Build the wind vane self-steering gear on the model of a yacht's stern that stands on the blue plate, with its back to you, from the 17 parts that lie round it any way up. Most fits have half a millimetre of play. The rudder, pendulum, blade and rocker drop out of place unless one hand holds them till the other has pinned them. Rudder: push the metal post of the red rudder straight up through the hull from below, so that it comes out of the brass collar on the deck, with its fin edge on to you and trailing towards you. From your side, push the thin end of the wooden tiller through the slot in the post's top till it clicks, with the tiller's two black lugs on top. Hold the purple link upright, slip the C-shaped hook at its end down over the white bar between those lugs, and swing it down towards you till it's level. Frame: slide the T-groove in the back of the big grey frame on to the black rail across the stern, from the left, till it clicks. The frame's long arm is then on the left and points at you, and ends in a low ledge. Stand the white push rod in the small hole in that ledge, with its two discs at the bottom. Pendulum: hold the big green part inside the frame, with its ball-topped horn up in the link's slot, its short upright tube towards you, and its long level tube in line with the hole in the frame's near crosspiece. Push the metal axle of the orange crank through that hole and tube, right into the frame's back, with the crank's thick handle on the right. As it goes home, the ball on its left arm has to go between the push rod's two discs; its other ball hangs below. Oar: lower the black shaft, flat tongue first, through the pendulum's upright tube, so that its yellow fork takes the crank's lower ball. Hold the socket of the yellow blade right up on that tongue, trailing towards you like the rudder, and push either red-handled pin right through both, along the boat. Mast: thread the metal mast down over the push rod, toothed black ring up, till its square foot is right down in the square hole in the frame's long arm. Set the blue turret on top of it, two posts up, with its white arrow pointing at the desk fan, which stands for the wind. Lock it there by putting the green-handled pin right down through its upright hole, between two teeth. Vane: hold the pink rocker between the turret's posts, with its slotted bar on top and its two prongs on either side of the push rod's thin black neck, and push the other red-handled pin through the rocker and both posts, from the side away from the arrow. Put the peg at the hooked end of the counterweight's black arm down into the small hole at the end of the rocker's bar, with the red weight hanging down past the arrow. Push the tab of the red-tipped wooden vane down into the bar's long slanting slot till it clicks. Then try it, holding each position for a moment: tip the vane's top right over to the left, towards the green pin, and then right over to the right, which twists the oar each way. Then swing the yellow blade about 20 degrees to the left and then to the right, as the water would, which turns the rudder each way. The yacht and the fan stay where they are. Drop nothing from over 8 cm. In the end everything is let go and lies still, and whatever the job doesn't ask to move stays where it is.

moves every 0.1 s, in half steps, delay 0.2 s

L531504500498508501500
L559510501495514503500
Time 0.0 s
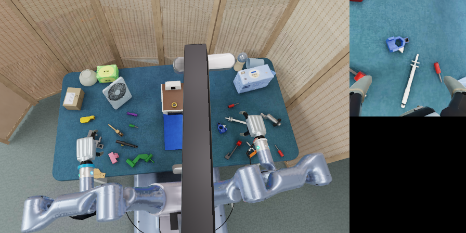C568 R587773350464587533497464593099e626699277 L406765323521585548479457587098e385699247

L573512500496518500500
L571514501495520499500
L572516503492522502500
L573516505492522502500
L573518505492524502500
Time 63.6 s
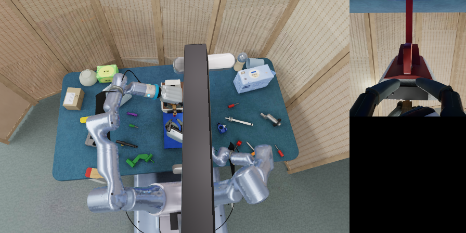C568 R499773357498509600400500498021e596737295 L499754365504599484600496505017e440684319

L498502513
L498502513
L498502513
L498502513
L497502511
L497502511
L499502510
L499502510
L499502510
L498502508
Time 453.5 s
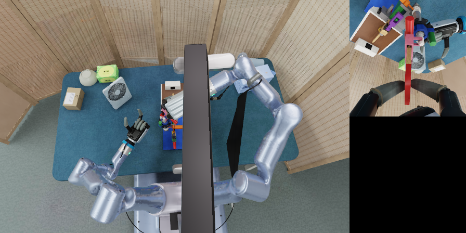C568 R497704341463585538429501429007e590665317 L448753354480419555567530568072e407729285

hold
hold
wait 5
R491500489511500491500
R481502481524500481500
R477504474528500476500
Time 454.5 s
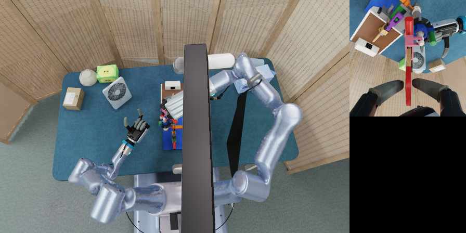C568 R496704341464585539429503430011e589664316 L448753354480419555567530568072e407729285

R481506481526502477500
R488504488518500484500
R490504492515500486500
R492508491515500486500
R490508487514500489500
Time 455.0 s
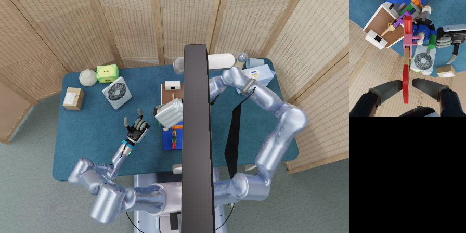C568 R492704336478581555431527433011e586653311 L448753354480419555567530568072e407729285

R492508491513500490500
R493506492512500488500
R493508492512500488500
R493508492513500490500
R495506496508500493500
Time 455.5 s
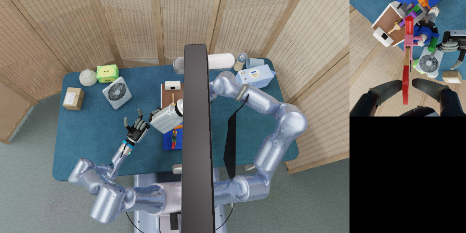C568 R489706333486576563435541437011e582648308 L448753354480419555567530568072e407729285

hold
hold
R503504501
R503504501
hold
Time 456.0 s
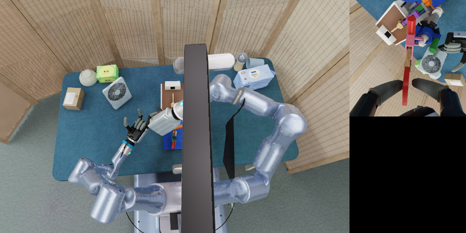C568 R489706332489574567436546438011e580646307 L448753354480419555567530568072e407729285

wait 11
R496502498503500498500
R495502496507500496500
R495500496
R497496499
hold
hold
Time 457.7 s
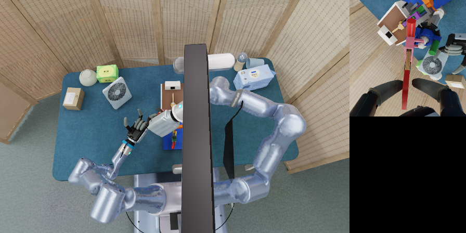C568 R488707332491572568437549440011e580645306 L448753354480419555567530568072e407729285

hold
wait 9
R510494508487500510500
R519488519476500522500
R526492527469502526500
R524496525469500526500
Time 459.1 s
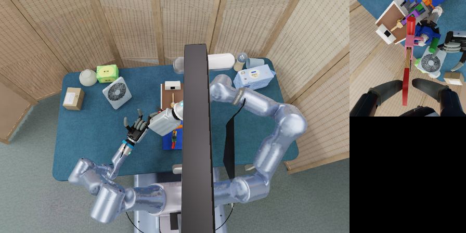C568 R488706332488573567437546438011e581646307 L448753354480419555567530568073e407729285

R523498523469500526500
R523498523468500524500
R523500523471500525500
R523504523471500525500
R525508522471500525500
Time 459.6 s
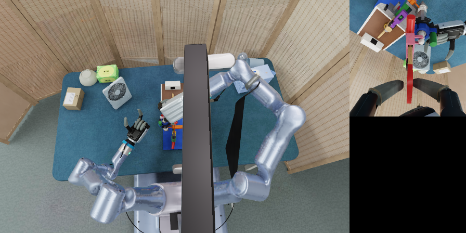C568 R494704339470583547430513430011e589659314 L448753354480419555567530568073e407729285

R520508521474498523500
R513508513480498517500
R511506510485498514500
R511506510487500513500
R509506511487500510500
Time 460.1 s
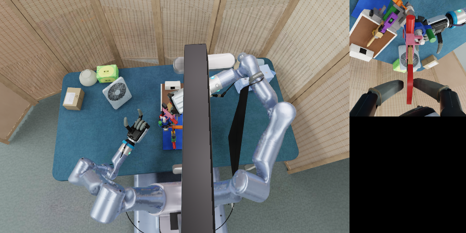C568 R499704344453584528430484430011e589673320 L448753354480419555567530568073e407729285

R507506508489500509500
R506506506489500509500
R507508508488500512500
R507508508489500509500
R505506504496500505500
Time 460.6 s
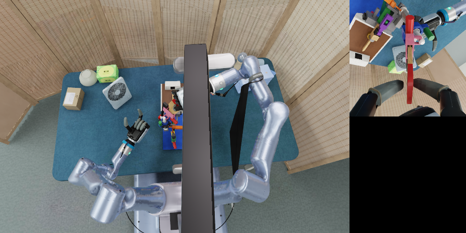C568 R502705347445581519433470433011e588681323 L448753354480419555567530568073e407729285

hold
hold
hold
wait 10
R492496491508500490505
R485492483517500482505
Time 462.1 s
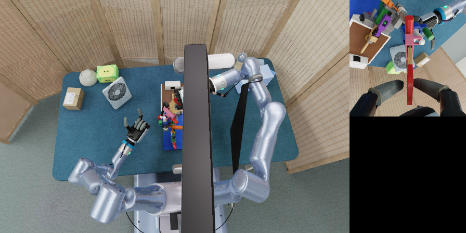C568 R503706347442580517434466433011e587683323 L448753354480419555567530568073e407729285

R484488482523500479500
R483490484523502479500
R482494483524502478500
R482494483524500478500
R486494485520500483500
